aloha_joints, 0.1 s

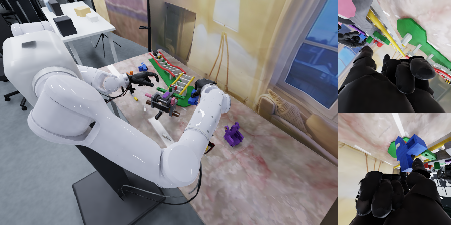R joints -47 -43 39 -81 -32 -29 8, 526 -117 214, -25 62 -75, -91 -42 -4, 24, tips -14 -134 178, -13 -170 182, -18 -134 104, -4 -136 98, 14 -135 95. L joints 95 -42 -46 -116 10 20 41, 407 95 192, 42 -91 -1, 90 42 -8, 36, tips 4 131 197, 6 178 185, 1 131 108, 14 131 99, 30 132 94. Camera 39 -550 773, 39 54 -75, 81 -59 0
[1.657, -0.729, -0.799, -2.027, 0.172, 0.355, 0.721, 0.39, 0.004, 0.131, 0.197, 0.006, 0.178, 0.185, 0.001, 0.131, 0.108, 0.014, 0.131, 0.099, 0.030, 0.132, 0.094, -0.818, -0.750, 0.680, -1.412, -0.564, -0.509, 0.147, 0.25, -0.014, -0.134, 0.178, -0.013, -0.170, 0.182, -0.018, -0.134, 0.104, -0.004, -0.136, 0.098, 0.014, -0.135, 0.095]

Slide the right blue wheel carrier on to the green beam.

[1.657, -0.729, -0.799, -2.027, 0.172, 0.355, 0.721, 0.37, 0.004, 0.131, 0.197, 0.007, 0.178, 0.185, 0.001, 0.131, 0.108, 0.014, 0.131, 0.099, 0.030, 0.132, 0.094, -0.827, -0.769, 0.679, -1.404, -0.543, -0.495, 0.147, 0.11, -0.014, -0.134, 0.178, -0.013, -0.170, 0.182, -0.018, -0.134, 0.104, -0.004, -0.136, 0.098, 0.014, -0.135, 0.095]
